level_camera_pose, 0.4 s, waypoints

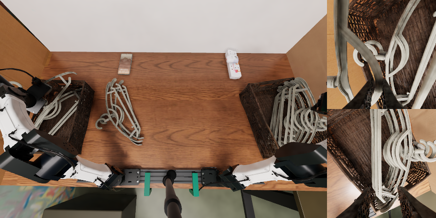R 573 500 187, 24 95 19, 93 -17 -33, 31. L -573 591 264, -41 84 35, 77 52 -36, 13. Camera 791, -1 93 36, 100 1 0
R643625297524595519593483467031 L357648316459584535577552464013

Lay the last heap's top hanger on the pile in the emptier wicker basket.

R643625297524595519593483467032 L353661312464587533580547462000
